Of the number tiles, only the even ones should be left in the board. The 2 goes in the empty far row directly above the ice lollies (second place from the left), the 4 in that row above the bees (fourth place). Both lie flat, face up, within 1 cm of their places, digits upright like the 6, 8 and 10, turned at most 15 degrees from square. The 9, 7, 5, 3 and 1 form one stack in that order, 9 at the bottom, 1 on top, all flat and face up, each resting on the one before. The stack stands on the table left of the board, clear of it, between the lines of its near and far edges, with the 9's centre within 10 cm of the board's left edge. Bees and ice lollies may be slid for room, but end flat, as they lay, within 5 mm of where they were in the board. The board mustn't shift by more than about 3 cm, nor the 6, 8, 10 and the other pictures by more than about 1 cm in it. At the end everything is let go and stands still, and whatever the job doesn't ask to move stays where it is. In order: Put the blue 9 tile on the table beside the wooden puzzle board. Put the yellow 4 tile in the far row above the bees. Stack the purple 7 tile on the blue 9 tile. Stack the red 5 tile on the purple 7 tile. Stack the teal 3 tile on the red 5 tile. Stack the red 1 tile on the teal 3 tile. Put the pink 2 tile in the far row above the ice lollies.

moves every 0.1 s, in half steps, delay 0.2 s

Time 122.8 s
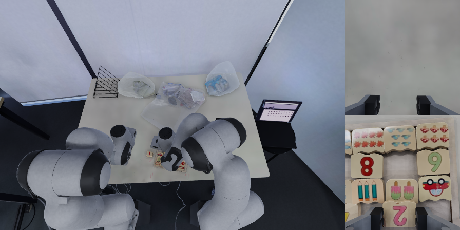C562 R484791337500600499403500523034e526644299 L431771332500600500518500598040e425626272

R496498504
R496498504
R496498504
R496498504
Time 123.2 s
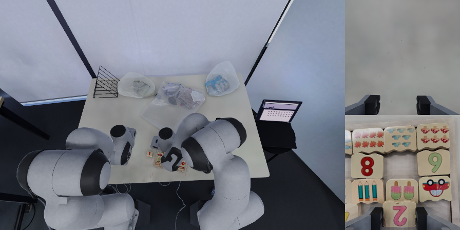C562 R484791337500600499403500523034e526644299 L431771332500600500518500598040e425626272

R496498504
R496498502
hold
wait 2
R496500502502496500500
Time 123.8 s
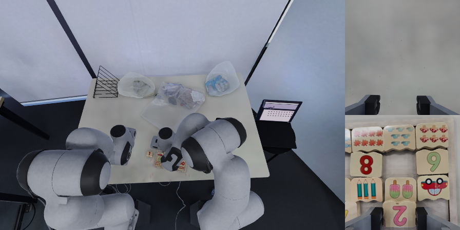C562 R484791337500600499402500522034e526644299 L431771332500600500518500598040e425626272

R496502506502492500500
R498502504500494500500
R502504502
R504506500
R504506500
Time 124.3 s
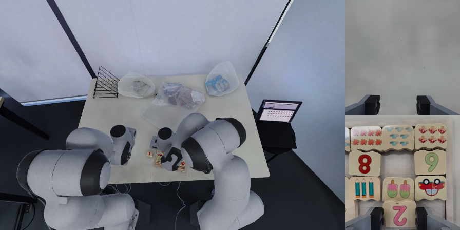C562 R483791338500600500402500520034e525644299 L431771332500600500518500598040e425626272

R504506500
R504506500
R504506500
R504506500
R504506500
R504506500
R502506500
R502504500
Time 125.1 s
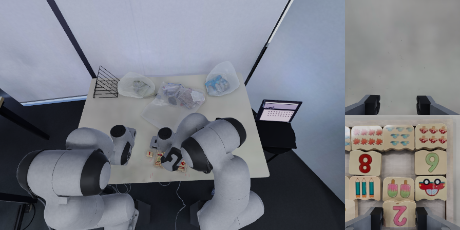C562 R483791338500600500402500519034e525644299 L431771332500600500518500598040e425626272

hold
hold
hold
hold
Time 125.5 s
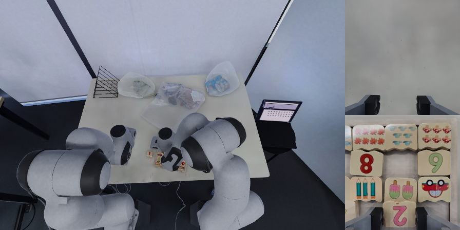C562 R484791337500600499402500518034e525644300 L431771332500600500518500598040e425626272

hold
hold
hold
hold
R498500498
R498500494
R498502496
R498502496
R498502496
R496500496
R496500496
R496500498
R496500498
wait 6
R502500500500502500515
R502500500500502500515
R502500500500500500510
hold
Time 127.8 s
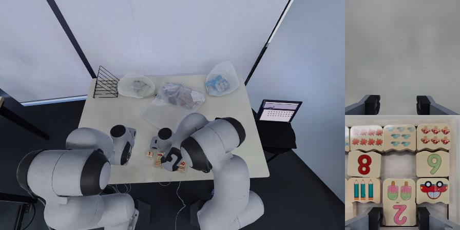C562 R483792337500600500402500518044e525645300 L431771332500600500518500598040e425626272

hold
hold
hold
hold
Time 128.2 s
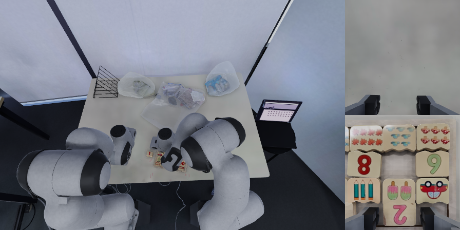C562 R483792337500600500402500519047e525644300 L431771332500600500518500598040e425626272

R504482494
R507464490
R511450491500500500514
R517440491500500500514
R529414492500498498506
R541392493
R547376494500496494500
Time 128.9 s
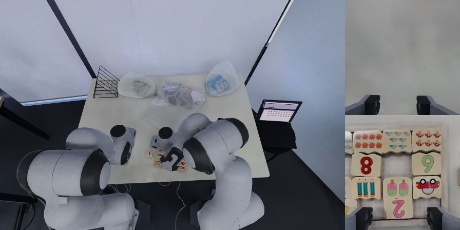C562 R483788337498600500402498520061e528642297 L431771332500600500518500598040e425626272

R553370492500494494500
R547392488500494494500
R541418483500494494500
R532450480498494494500
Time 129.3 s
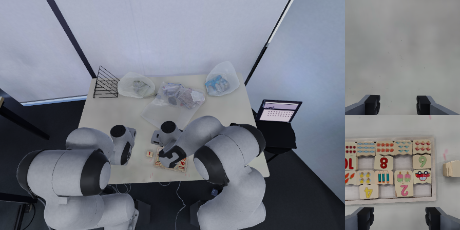C562 R486773339497600500402497521058e534634287 L431771332500600500518500598040e425626272

R524472480498494494500
R520486481496496494500
R515490483496496494500
R515492487496496496500
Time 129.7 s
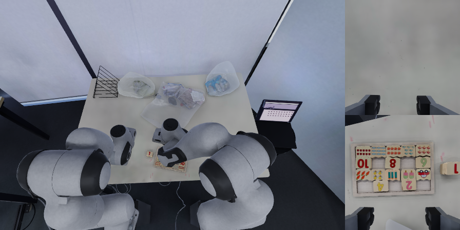C562 R489766339498600501402498520058e537629279 L431771332500600500518500598040e425626272

R513490489498496496500
R511490491
R509492493
R504494494
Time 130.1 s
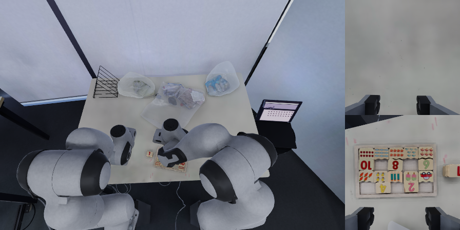C562 R490766338499600500402499519058e537629278 L431771332500600500518500598040e425626272

R502496498
hold
hold
hold
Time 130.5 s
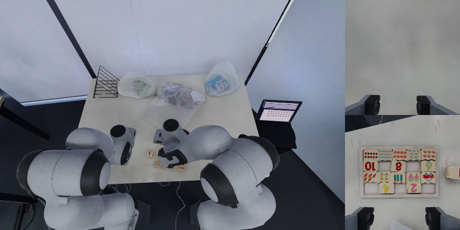C562 R491765337500600500402500518058e537628276 L431771332500600500518500598040e425626272

R498504502
R498504502
R498504502
R498504502
R498504502
R498504502
R498504502
R498504502
R498502502
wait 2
R498500504
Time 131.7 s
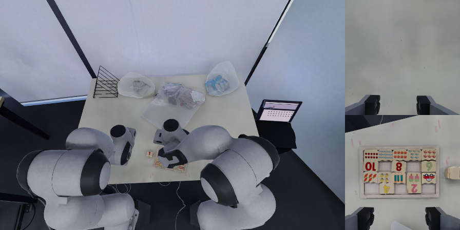C562 R491765337500600500402500518058e537628276 L431771332500600500518500598040e425626272

R498500504
R498500504
hold
hold
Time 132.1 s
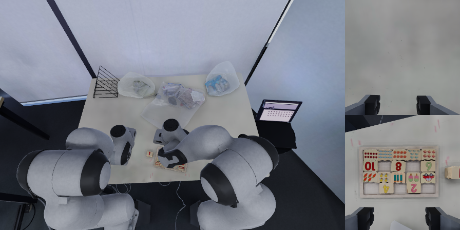C562 R491765337500600500402500518058e537628276 L431771332500600500518500598040e425626272

done
